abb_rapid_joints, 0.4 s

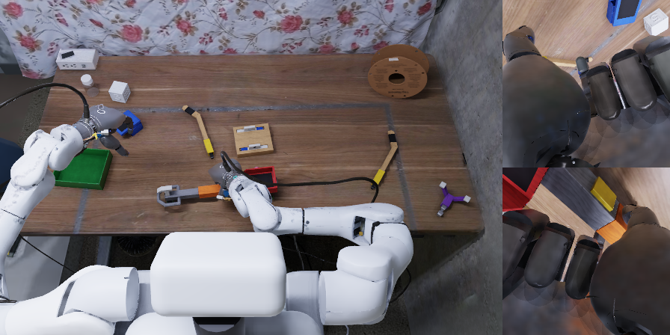R joints -12 -36 -90 -124 -53 -56 42, 434 64 53, 1 -2 -100, -99 -16 -1, 25, tips -52 -146 234, -51 -182 235, -23 -145 131, -4 -146 130, 13 -153 123. L joints 75 70 -21 -121 22 -2 -38, 495 327 227, 0 -1 -100, 100 3 0, 60, tips -67 139 220, -69 211 219, -29 158 121, -10 158 117, 5 162 110. Camera -166 -42 1252, 50 1 -87, 1 -100 0
T_ROB_R: MoveAbsJ [-11.8,-35.8,-90.1,-124.3,-52.8,-55.9,42.5], vmax, fine, tool0;
T_ROB_R: g_MoveTo 24.7;
T_ROB_R: Set_thumb [-52.1,-146.4,233.9];
T_ROB_R: Set_index [-51.4,-181.8,234.7];
T_ROB_R: Set_middle [-23.5,-145.0,131.4];
T_ROB_R: Set_ring [-3.5,-146.0,130.1];
T_ROB_R: Set_little [12.9,-153.1,123.1];
T_ROB_L: MoveAbsJ [74.8,69.7,-21.1,-120.9,21.7,-2.4,-38.3], vmax, fine, tool0;
T_ROB_L: g_MoveTo 60.3;
T_ROB_L: Set_thumb [-66.7,138.8,219.8];
T_ROB_L: Set_index [-68.5,211.0,218.6];
T_ROB_L: Set_middle [-28.6,158.0,120.9];
T_ROB_L: Set_ring [-10.3,158.2,117.2];
T_ROB_L: Set_little [4.6,162.3,110.1];

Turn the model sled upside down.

T_ROB_R: MoveAbsJ [-7.8,-38.0,-91.9,-131.0,-57.6,-58.0,47.6], vmax, fine, tool0;
T_ROB_R: g_MoveTo 0.0;
T_ROB_R: Set_thumb [-52.4,-145.7,234.2];
T_ROB_R: Set_index [-51.3,-181.6,234.6];
T_ROB_L: g_MoveTo 59.8;
T_ROB_L: Set_thumb [-66.7,138.7,219.8];
T_ROB_L: Set_index [-68.6,211.2,218.6];
